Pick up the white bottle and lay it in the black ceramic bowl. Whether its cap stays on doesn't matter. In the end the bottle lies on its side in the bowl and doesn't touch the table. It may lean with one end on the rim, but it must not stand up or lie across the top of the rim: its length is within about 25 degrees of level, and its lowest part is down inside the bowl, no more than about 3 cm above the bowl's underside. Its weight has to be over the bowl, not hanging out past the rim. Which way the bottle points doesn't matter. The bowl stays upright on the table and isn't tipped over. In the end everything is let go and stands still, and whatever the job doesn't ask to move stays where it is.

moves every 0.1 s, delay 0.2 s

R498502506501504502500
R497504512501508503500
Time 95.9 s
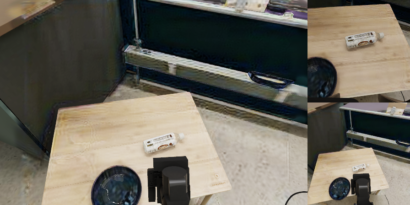C549 R513667292496570571600498507073

R494509523502514506500
R492515531501519508500
R492518538502524509500
R493516540503527510500
R494513542505529511500
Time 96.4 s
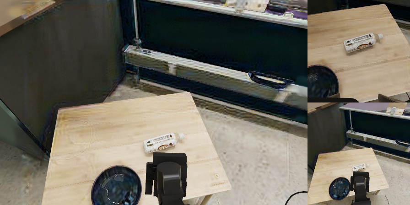C549 R510670298501569572600503496073

R494512543506530511500
R495513543506531511500
R494515542506531511500
R495517541505531511500
R496518540505531511500
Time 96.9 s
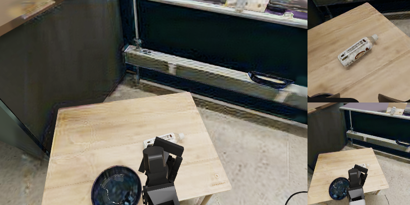C549 R503675314516567572593515466073

R497520539505531511500
R498522537504530511500
R498525535503530511500
R499527532502530511500
R501524518500522507500
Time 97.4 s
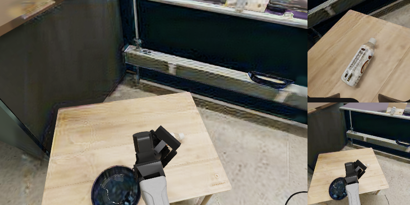C549 R498680333531566569573530438073

R503526513499520506500
R504526509498519506500
R503525514498518506500
R502524508497514504500
R504525503496512503500
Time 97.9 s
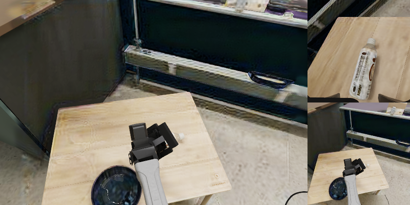C549 R496684346541566563551541424073

R506525500495511502500
R506524501496510501500
R506524502496509501500
R506524500495509501500
R506523501495509501500
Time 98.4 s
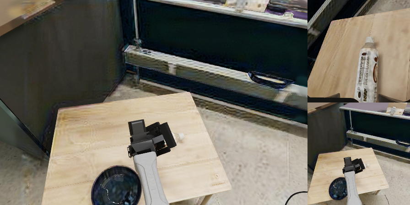C549 R496686351544567559539545420073

R505523501496508501500
R506522498496507500500
R506521496495505499500
R505519496495504499500
R505517496495503499500
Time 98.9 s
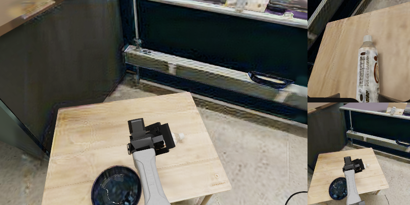C549 R496689353546569556532547417073

R505516496495503499500
R505517495495502498500
R505517495495502498500
R505518495495502498500
R505518495495502498500
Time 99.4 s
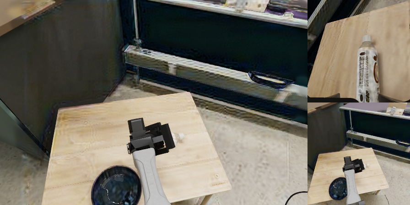C549 R496689354546569556530547417073

R505518495495502498500
R505518495495502498500
R505518495495502498500
R504517495495502498500
R504514496495501499500
R503508497497501499500
R502502498
R501498500
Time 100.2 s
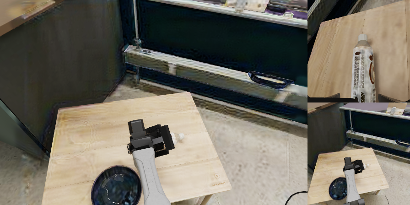C549 R497693353548570552530543415073

R501498500
hold
hold
R501498500
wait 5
R507503503
R514509506
R521517510
R523526514
R515525511
R507529512499497501500
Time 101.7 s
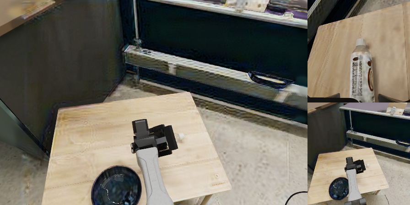C549 R502694354551569551527543414073

R501527512499496502500
R500525513500496502500
R498521510500496502500
R499518509500496502500
R499515509500497502500
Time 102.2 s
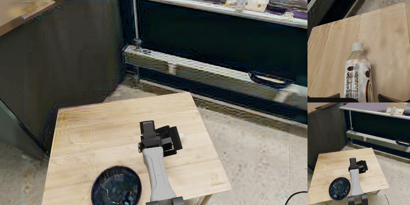C549 R507703358552570550527542413073

R498515508500497502500
R497516508500497502500
R496514509500496502500
R497512509500496502500
R497512509500497502500
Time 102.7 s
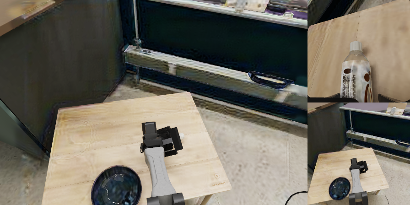C549 R509707360551570550527542413073

R497509508501497502500
R497507506500497501500
R497506504500497501500
R497506504500497501500
R497505504500497501500
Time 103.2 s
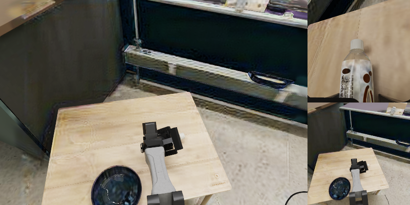C549 R509709361551570550527542414073

R497505504500497501500
R497506503
R496506503
R497506503
R497506503
R497506503
R497506503
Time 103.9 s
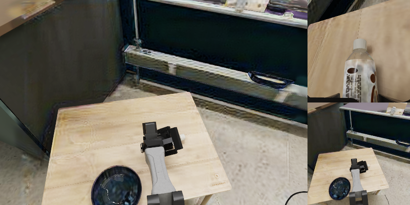C549 R509709361551570551528542414073

R496506503
R497506503
R497506503
R497506503
R497506503
R497506503
R496506503
R497506503
R497505503
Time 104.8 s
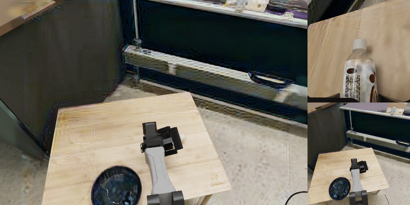C549 R509709361551570551528542414073

R497504502
R497504502
R497504502
R497504502
R497504502
R497504502500498502460
R498504501500499501460
R499503500499499501460
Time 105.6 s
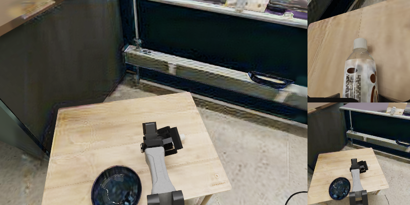C549 R508709362550570551529543414067

R499504500499499501460
R499504500499499501460
R499503500499499501460
R498493499
R497482498
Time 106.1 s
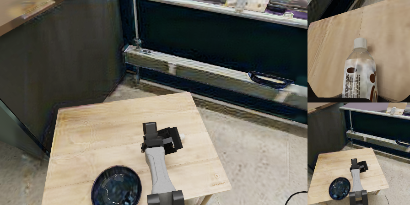C549 R508709362549570552529543415059

R492465493499498499490
R488449488499496498490
R480439478498491494490
R472428469498487492490
R475434475501489493490
R476443473501489492490
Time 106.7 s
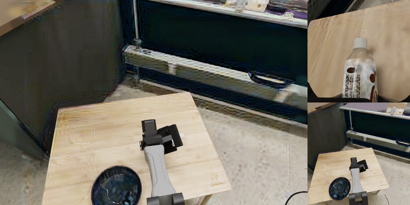C549 R506703358549572550533538414059

R481460468499489490490
R483474464496489489490
R481476462496488488490
R475470464498486488490
R476468467500487489490
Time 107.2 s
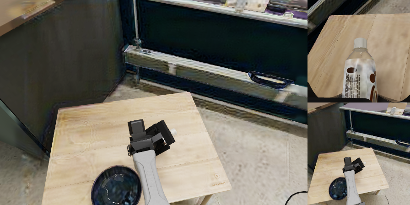C549 R496690348545569557550533420059

R476469468501487489490
R477473467502487489490
R480477469502488490490
R477481469502488490490
R476481470502488490490
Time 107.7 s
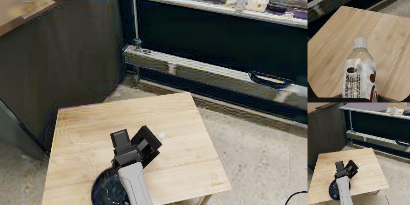C549 R486687333542567561568521430059

R476483470503488491490
R476486468503489491490
R477489469503490492490
R479490472504492493490
R486488480504494495490
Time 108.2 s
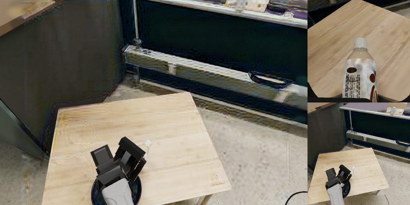C549 R476689319538565566581510443059

R491489484505497497490
R493489488506499498490
R494489488506500499490
R494489489505500500490
R493488490506500501490
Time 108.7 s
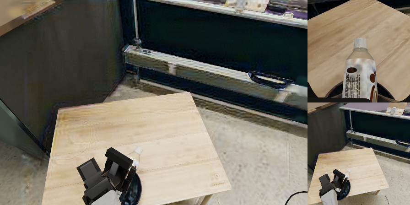C549 R470693311536564568587504450059

R496488491506501501490
R497488492506501501490
R496487492506501501490
R496486493506501501490
R497486494506501502490
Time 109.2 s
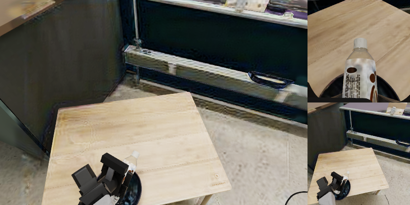C549 R468695308536564568588502452059

R499485496506501502490
R501485497505501502490
R501483498506502502490
R500482498506501502490
R501482498506501502490
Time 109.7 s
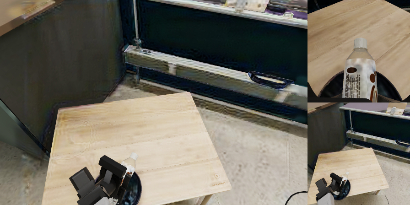C549 R467696306536563569588502452059

R500482498506501502490
R501483498505501502490
R500483498505501501490
R500483498505501501490
R501483498505501502490
R501483498505501502490
R501483498505501502490
R501483498505501502490
R501483498505501501490
R500484499505501501490
R500490499503501500490
R500496499
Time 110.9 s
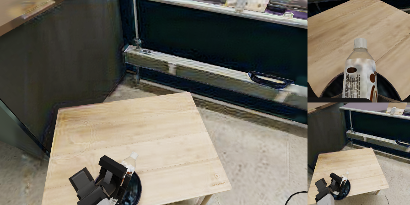C549 R467693306535562570588504452059

R500497499
R501497499
R501497499
R500498499
R500498499
R500498499
R500498499
R501498499
R501498499
R501498499
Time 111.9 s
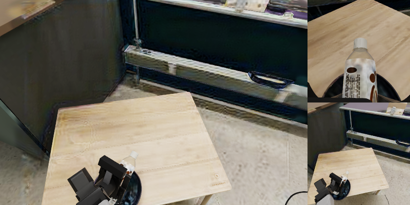C549 R467692306535561571587505452059

R501498499
R500503499
R500509499
R500516498
R500523499
R499526500
R498527502
R497527503
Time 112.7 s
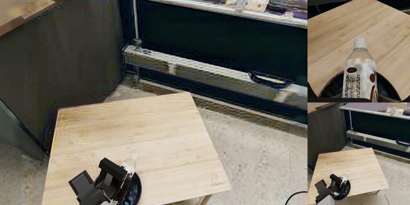C549 R467696305536561571587504452059

R497527503
R497525502
R498522502
R498517502
R498514502
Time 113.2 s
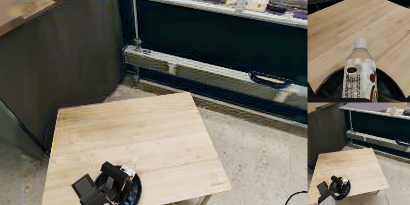C549 R467702306536560571587506452059

R499508501499500500515
R500503500499500499515
R500501500499500499515
R500500500
R499494497
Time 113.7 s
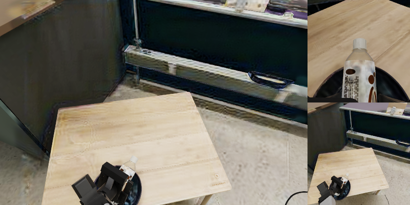C549 R466702306535560572587507452074

R498489494
R493473485
R489458478
R485448469
R486447464
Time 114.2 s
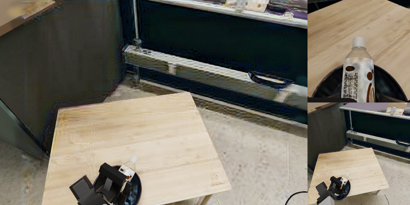C549 R465700303536560571588505452074

R490458461
R494469460497503497500
R502484472496503496500
R507493483497503496500
R510500493497503497500
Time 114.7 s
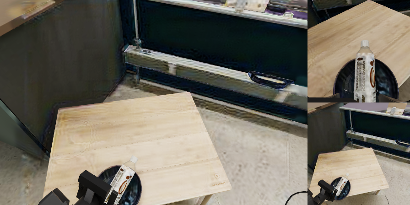C549 R456681291532559574588509454074

R509501497498503497500
R506500499
R504500501
R503500501
R502499502
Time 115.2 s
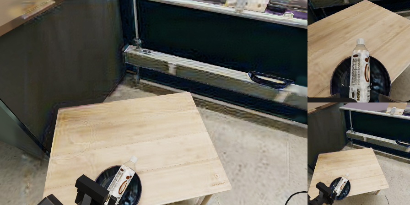C549 R457681288535560572588506453074

R502499502
R502499502
R502499502
R502499502
R501500502
R501500502
R501502501
R500502501
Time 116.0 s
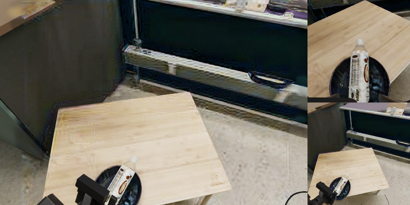C549 R458680288535560572588506452074

R500503501
R500503501
R500503501
R500503501
R500503501
R500503501
R500503501
R500503501
R500502500
R499501500
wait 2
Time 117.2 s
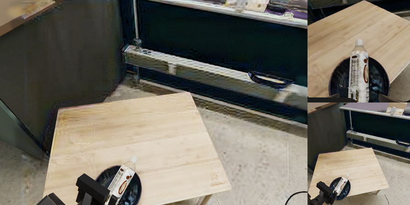C549 R458680288536560572587505452074

hold
hold
hold
hold
hold
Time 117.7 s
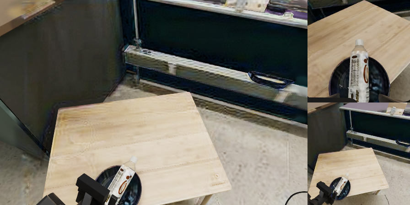C549 R458680288536560572587505451074

hold
hold
hold
hold
hold
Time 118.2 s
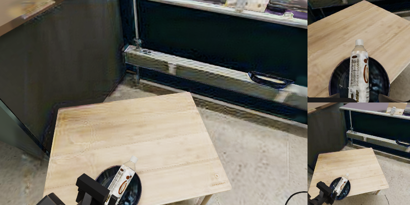C549 R458680288536560571587505451074

done
